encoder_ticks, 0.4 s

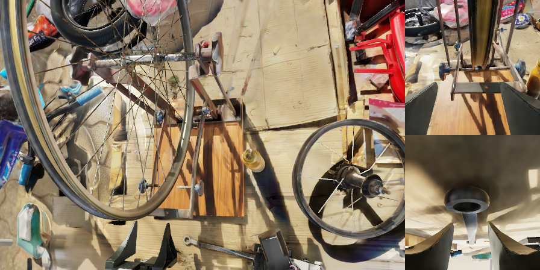R joints 21 70 25 -36 -19 119, 155 -81 -14, 3 35 -94, -99 11 1, 43. L joints -59 34 23 26 -58 14, 237 122 255, 99 -1 13, -1 -100 -3, 78. Camera 304 -209 958, 20 29 -94, 5 -96 -28
2286,2843,2330,1643,1834,3400,43,1378,2437,2306,2342,1391,2209,78

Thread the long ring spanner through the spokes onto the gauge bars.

2285,2851,2322,1668,1828,3398,42,1378,2437,2306,2342,1391,2209,78
